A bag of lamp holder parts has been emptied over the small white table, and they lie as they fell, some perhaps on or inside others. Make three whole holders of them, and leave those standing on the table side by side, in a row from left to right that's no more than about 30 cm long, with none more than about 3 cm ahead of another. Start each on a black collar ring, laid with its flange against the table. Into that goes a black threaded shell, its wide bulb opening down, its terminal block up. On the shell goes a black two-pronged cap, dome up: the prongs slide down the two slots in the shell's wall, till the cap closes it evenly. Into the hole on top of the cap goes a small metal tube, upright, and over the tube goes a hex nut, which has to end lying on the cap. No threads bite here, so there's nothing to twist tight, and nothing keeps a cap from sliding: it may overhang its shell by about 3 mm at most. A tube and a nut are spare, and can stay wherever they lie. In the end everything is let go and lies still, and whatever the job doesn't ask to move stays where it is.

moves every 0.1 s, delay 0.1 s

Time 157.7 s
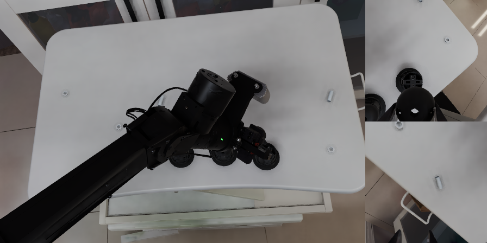C564 R571685348468594512432468566023 L510680324555580524570471435035

R512500503503497488500 L499511496499499512490
R511499503503497488500 L498510497499499511490
R511498503503497487500 L499510497499499512490
R510497502503498488500 L498510497499499511490
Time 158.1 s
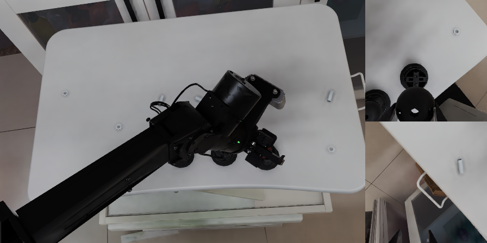C564 R577687349486598514426480564023 L512682324543587525573483434035

R509497501503498489500 L497510496499499511490
R508497501503498489500 L496509497499499510490
R508498501503497489500 L497509497499499511490
R505498500502497492500 L496508497499499509490
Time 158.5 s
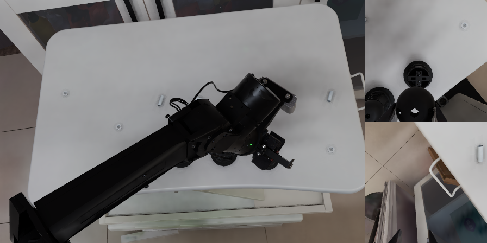C564 R580687350501598517422490562023 L513684323534591526574491433035

R504498499502497492500 L497507497499500508490
R502499498502497491500 L499507498499500509490
R501499498502497491500 L500507498500500509490
R501498499501498495500 L498507497499499507490
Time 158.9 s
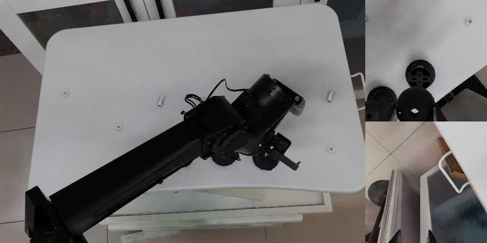C564 R581687350513597520420499559023 L514686323526593526573499432035

R501497499 L495505497499499504490
R500497498 L495503498499498503490
R500497498 L495503498499498502490
R500497498 L495503498
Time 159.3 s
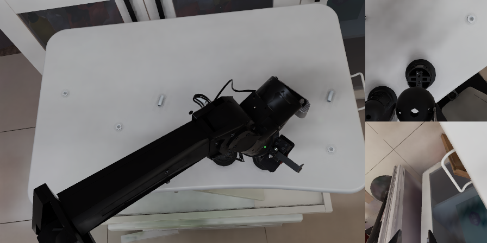C564 R581687350515597520419500559023 L514686323524593527573500432035

R499498498 L495503498
R500499499 L495503498
R500499499 L497502498
hold
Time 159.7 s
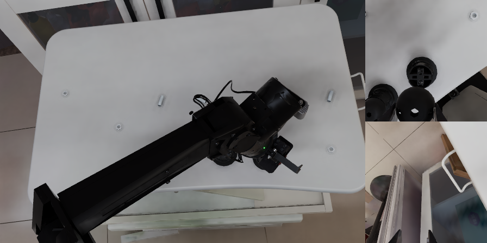C564 R581687350515597520419500558023 L513687323523594526574501433035

hold
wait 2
L501502500
L501504501499500501490
L502507503
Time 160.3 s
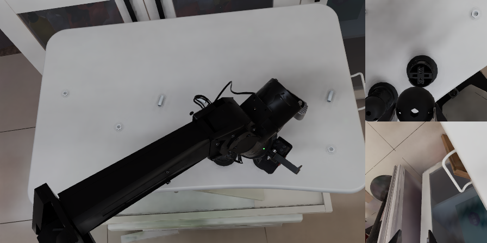C564 R582687350515597520419500558023 L513687322522594526574501433035

L503509503498499501490
L504510504498499501490
L504510504498499501490
L504509504498500501490
